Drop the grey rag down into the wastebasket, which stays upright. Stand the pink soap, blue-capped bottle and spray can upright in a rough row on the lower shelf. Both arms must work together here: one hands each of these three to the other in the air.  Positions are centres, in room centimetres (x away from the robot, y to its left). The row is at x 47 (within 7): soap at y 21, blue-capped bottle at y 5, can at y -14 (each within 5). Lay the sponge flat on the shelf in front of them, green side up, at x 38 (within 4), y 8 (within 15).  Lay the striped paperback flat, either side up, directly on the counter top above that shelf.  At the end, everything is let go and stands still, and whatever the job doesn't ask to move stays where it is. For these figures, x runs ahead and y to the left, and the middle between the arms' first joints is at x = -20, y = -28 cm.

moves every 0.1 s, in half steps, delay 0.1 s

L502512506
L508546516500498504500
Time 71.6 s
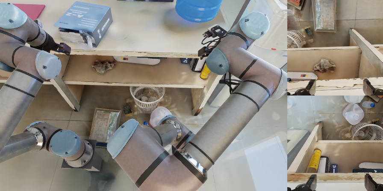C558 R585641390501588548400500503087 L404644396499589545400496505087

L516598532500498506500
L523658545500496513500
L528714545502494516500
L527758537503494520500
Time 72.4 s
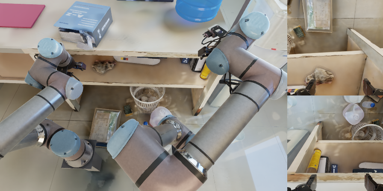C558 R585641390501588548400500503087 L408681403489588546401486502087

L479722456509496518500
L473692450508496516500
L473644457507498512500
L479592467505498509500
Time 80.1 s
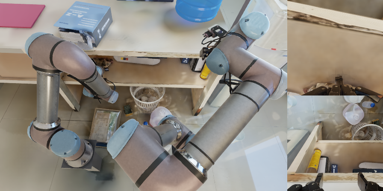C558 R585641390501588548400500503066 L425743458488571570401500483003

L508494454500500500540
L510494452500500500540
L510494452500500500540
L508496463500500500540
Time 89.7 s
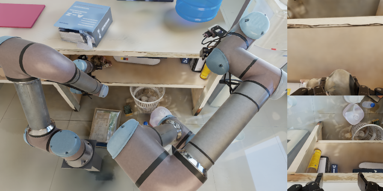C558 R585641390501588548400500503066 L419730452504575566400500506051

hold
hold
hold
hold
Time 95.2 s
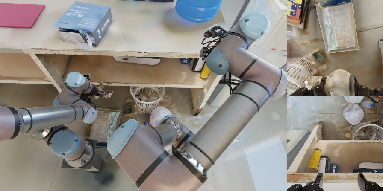C558 R585641390501588548400500503066 L433732392510594532403502524050

L631524479498482494490
L604518480499486496490
L569512485499490496490
L541506491
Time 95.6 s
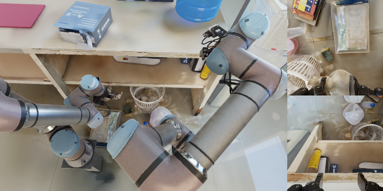C558 R585641390501588548400500503066 L447735390510594532402505517050

L522502496
L510500498
L504500500
hold
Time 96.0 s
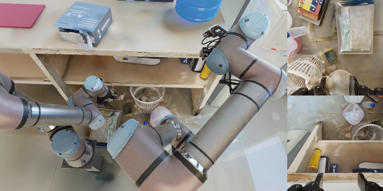C558 R585641390501588548400500503066 L452736389510594532401506514050

hold
L510500503
L532502505501494497490
L566506510502488493490
L607510511502480489490
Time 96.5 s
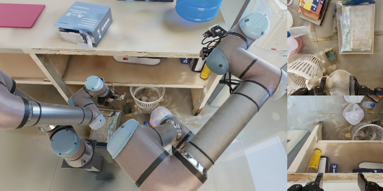C558 R585641390501588548400500503066 L454736389510594532401506514050

L647518511501472485490
L680526503499466481490
L704534492500462478490
L716542479500462477490
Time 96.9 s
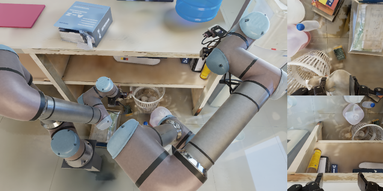C558 R585641390501588548400500503066 L467737391512594533401511505050

L714548467500462477490
L698550458498466477490
L669548454497470480490
L626538461498478484490
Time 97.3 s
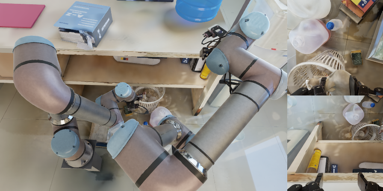C558 R585641390501588548400500503066 L495743388516592535403521488050

L581526472498484490490
L547516482500492494490
L522508492
L511504496
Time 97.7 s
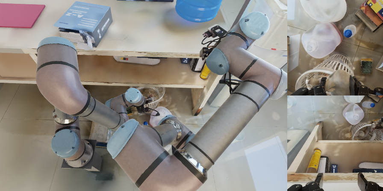C558 R585641390501588548400500503066 L507746384518592536406526480050

L504502499
hold
hold
hold
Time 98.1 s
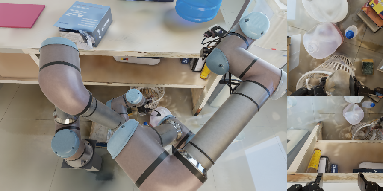C558 R585641390501588548400500503066 L508747383518591536406527480050

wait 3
L506508515499500503490
L524528553498502511490
L544558605497506520490
L556594661495510527490
L553622700493514533490
L539604667493512526490
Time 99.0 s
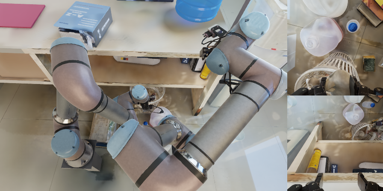C558 R585641390501588548400500503066 L513752394513593535404520482050

L523608664492512524490
L510592631492508518490
L503566593494506513490
L501544559496504508490
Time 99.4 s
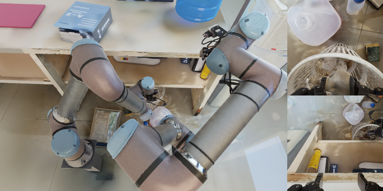C558 R585641390501588548400500503066 L517765414504595532401509486050

L499524532
L499512515
L498506507
L499504503
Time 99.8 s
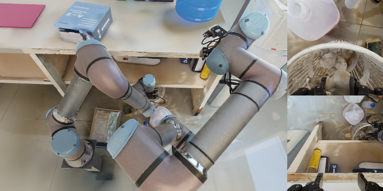C558 R585641390501588548400500503066 L517769419503595531401507488050

hold
hold
hold
hold
L500498500500500500537
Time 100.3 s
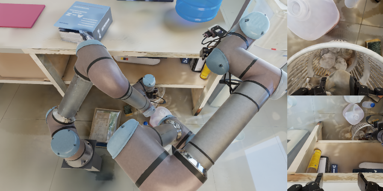C558 R585641390501588548400500503066 L516770419502595531401506488050

L500498500500500500537
L500498500500500500537
L500498500500500500537
L502498499500500500537
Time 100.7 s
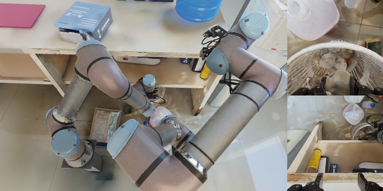C558 R585641390501588548400500503066 L516770419502595531401506488057

L502498499500500500524
L502498499500500500510
hold
hold
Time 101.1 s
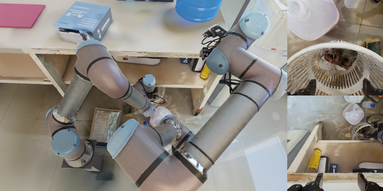C558 R585641390501588548400500503066 L516770419502595531401506488087

hold
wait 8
L497486493
L493448469
L483402438499502498500
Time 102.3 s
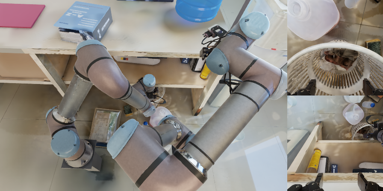C558 R585641390501588548400500503066 L517769419502595531401506488087

L471366411500504496500
L462356399500506496500
L462376410500506496500
L468414433
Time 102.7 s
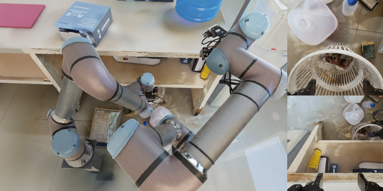C558 R585641390501588548400500503066 L515757412504595531401507489087

L478450459
L487474477
L493488488
L495496493
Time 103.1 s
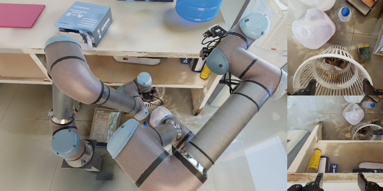C558 R585641390501588548400500503066 L511747404505595531401509490087

L497498497
hold
hold
hold
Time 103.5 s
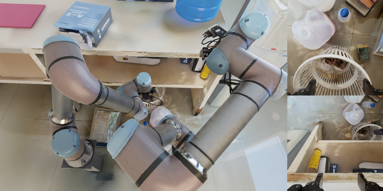C558 R585641390501588548400500503066 L511746403506595531401509491087

hold
R494530500493500505500
R471608498478498517500
R434720484452496531500
R438706483455496528500
R395792448432494534500
R413728451445494525500
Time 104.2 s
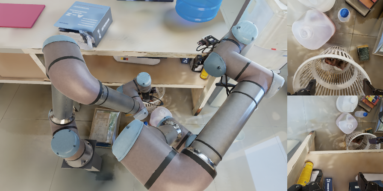C558 R580660389492593535400491502066 L511746403506595531401509491087

R370794397424492526500
R396724411441492520500
R362770347422488519500
R394702371438490512500
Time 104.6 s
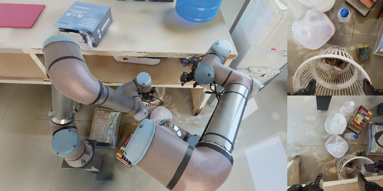C558 R567691380481598509402480503066 L511746404505595531401509491087

R376722318424486509500
R409662355442488505500
R409660325439486502500
R427626344448488498500
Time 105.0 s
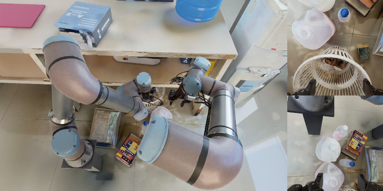C558 R553717362476595480403477505066 L511746404505595531401509491087

R448590378461490498500
R467556418476494498500
R483530455487496499500
R492514478494498500500
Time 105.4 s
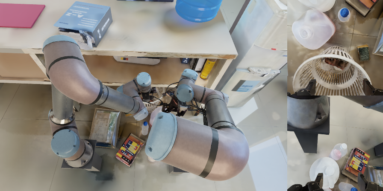C558 R546729347478590463403478505066 L511746404505595531401509491087

R496508489
R498504494
hold
hold
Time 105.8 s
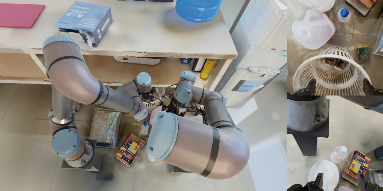C558 R546730345478589461403478504066 L511746404505595531401509491087

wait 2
R498508501497502499500
R488536496492506496500
R472574487487510494500
R452614469479516489500
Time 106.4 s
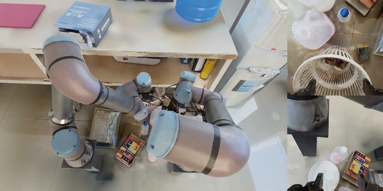C558 R545732345478589460402479505066 L511746404505595531401509491087

R436646443471522485500
R424664415467524480500
R420666389464526479500
R424652372466524477500
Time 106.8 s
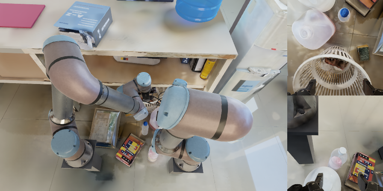C558 R538748339480585452402485515066 L511746404505595531401509491087

R436626370468522478500
R453592392476516481500
R469558424484512487500
R482532453491506493500
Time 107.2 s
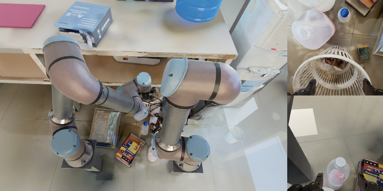C558 R530764325482580443403497525066 L511746404505595531401509491087

R491516476494504496500
R496508489
R498504494
hold
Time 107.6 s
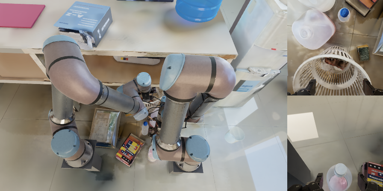C558 R529767321483579441404500527066 L511746404505595531401509491087

hold
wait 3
R496510495
R488534474
R483556455
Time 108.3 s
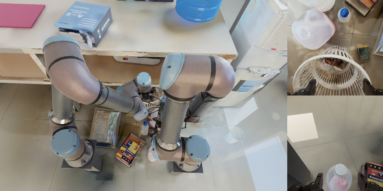C558 R529768320483579440404500527066 L511746404505595531401509491087

R482560447
R486546456
R491530469
R496516482
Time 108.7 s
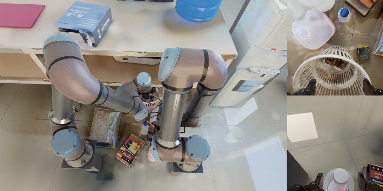C558 R527774315483579440404500527066 L511746404505595531401509491087

R497508493
R499504496
hold
hold
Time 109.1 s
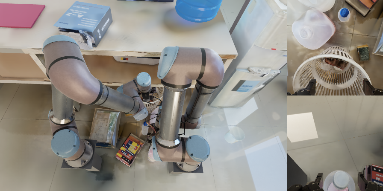C558 R526775314483579440404500527066 L511746404505595531401509491087

hold
R500498500500500500460
R501498502500500500460
R501498502500500500460
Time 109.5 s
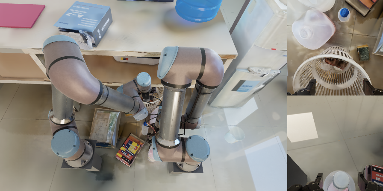C558 R526776313483579440404500527066 L511746404505595531401509491087

hold
R501498502502500499460
R501500502502500499460
R501500502502500499471
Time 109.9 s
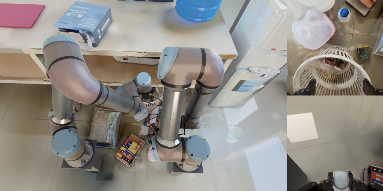C558 R526775313483579440404500527030 L511746404505595531401509491087

R500500500500500500471
R500500500500500500471
R501496502
R503486507
R504470516
